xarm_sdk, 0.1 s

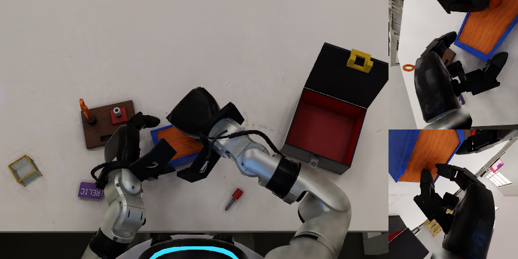R 294 -11 49, 13 -8 -99, 53 85 0, 11, tips 6 76 129, 5 95 124, -40 44 61. L 276 50 31, 23 -73 -64, -96 -29 -1, 86, tips -10 -33 131, -11 -136 134, -41 -42 56. Camera 0 -15 874, 34 0 -94, -2 -100 -1
right.set_servo_cartesian([294.1, -11.3, 49.2, -179.8, 8.8, 148.1])
right.set_gripper_position(103)
right.move_thumb(6.2, 75.7, 128.5)
right.move_index(5.0, 94.7, 124.3)
right.move_middle(-40.2, 44.3, 60.9)
left.set_servo_cartesian([276.3, 50.2, 30.6, -179.0, -50.1, -73.7])
left.set_gripper_position(779)
left.move_thumb(-10.0, -32.8, 130.9)
left.move_index(-11.1, -135.6, 134.1)
left.move_middle(-40.8, -41.9, 55.8)

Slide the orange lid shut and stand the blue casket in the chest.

right.set_servo_cartesian([296.0, -12.9, 49.4, -180.2, 8.8, 147.5])
right.set_gripper_position(0)
right.move_thumb(6.2, 76.1, 128.4)
right.move_index(4.9, 94.9, 124.3)
left.set_servo_cartesian([275.5, 51.6, 31.1, -179.4, -50.0, -73.4])
left.set_gripper_position(850)
left.move_thumb(-10.1, -32.4, 130.8)
left.move_index(-11.2, -136.3, 134.0)
